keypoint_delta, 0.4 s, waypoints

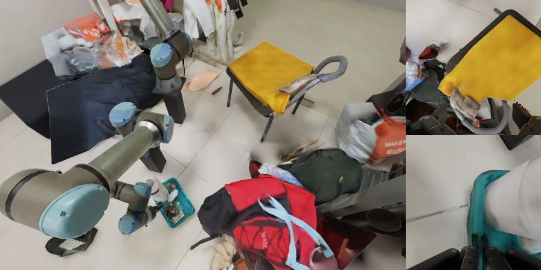R -298 1078 183, 12 93 35, 77 -30 56, 6. L 139 383 797, 46 88 -13, 30 -1 95, 88. Camera 1157, -4 86 52, 100 5 0

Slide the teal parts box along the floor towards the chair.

R512500513502498504491501499
